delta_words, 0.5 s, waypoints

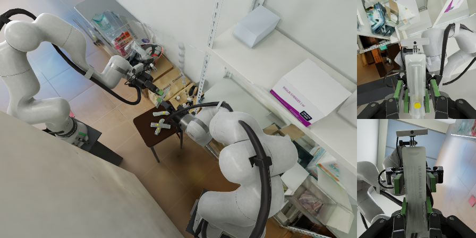R -101 929 481, -74 -2 67, 17 96 22, 31. L -88 918 514, 82 0 -57, -16 -96 -23, 48. Camera 1938, 0 93 37, 100 0 0

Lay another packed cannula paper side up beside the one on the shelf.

R right 49 down 16 near 22 tipnear 9 ccw 2 tipright 3 close 30 L left 15 down 15 away 8 tipaway 6 cw 2 tipleft 4 close 1
